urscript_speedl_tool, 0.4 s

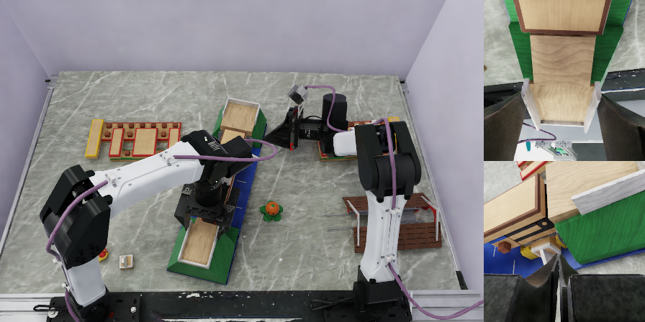R 97 903 634, -95 19 24, 30 47 83, 0. L -60 856 347, -3 100 -4, 97 2 -23, 71. Camera 974, 3 85 52, 100 -3 0

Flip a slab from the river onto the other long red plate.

speedl(in_tool([0.000, 0.000, 0.000, 0.00, 0.00, 0.00]), a=5) # right
rq_move(255) # right
speedl(in_tool([0.015, 0.043, 0.001, 0.00, 0.00, -0.10]), a=5) # left
rq_move(66) # left
